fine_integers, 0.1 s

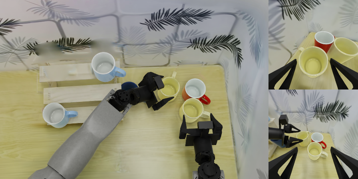R 436 -258 206, 92 -2 -40, -1 -100 3, 89. L 576 -170 99, 29 -85 -44, -94 -33 1, 89. Camera 252 -27 1292, 26 -2 -96, -5 -100 0
43579,-25767,20562,26006,162,17073,8932,57570,-17036,9900,18337,-12846,11330,8871

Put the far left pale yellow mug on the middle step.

43579,-25767,20562,26006,162,17073,8919,57980,-18428,9328,18266,-12883,11472,8992
